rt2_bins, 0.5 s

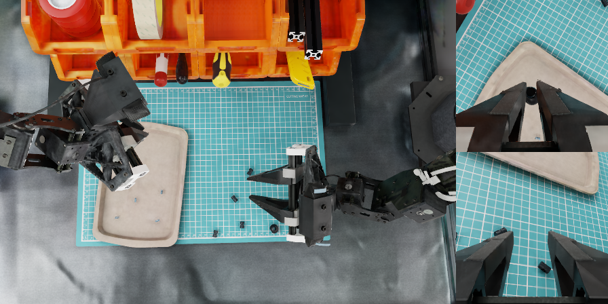R -102 -77 63, 17 87 -46, 93 1 36, 27. L -23 102 160, 24 -50 -83, -86 -50 5, 6. Camera -176 -5 800, 18 -4 -98, -3 -100 3

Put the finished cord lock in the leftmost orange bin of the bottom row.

0 124 118 124 88 111 191 129 150 151 144 102 94 188 255
